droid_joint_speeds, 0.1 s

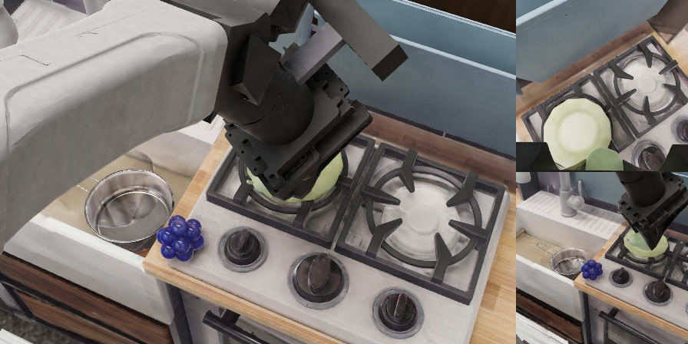R joints -2 88 59 -34 16 27, 331 -43 77, 43 -30 -85, -55 -83 2, 36. Camera 13 -162 606, 49 23 -84, 42 -91 0

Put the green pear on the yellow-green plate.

[-0.06, 0.09, 0.07, 0.15, -0.34, -0.52, 0.59]
